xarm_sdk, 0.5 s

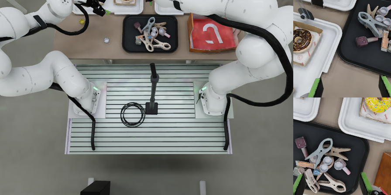R 398 -43 221, 13 6 -99, 24 -97 -3, 87. L 403 235 174, 18 -66 -73, -93 -35 9, 88. Camera -315 8 1108, 22 1 -98, 1 -100 -1
right.set_servo_cartesian([397.8, -43.4, 221.1, -178.5, -8.2, 13.6])
right.set_gripper_position(844)
left.set_servo_cartesian([402.7, 235.3, 173.6, 173.3, -42.8, -64.9])
left.set_gripper_position(850)

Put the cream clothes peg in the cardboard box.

right.set_servo_cartesian([368.4, 3.2, 232.1, -179.3, -1.8, 6.3])
left.set_servo_cartesian([382.2, 241.9, 191.2, 173.3, -51.0, -74.3])
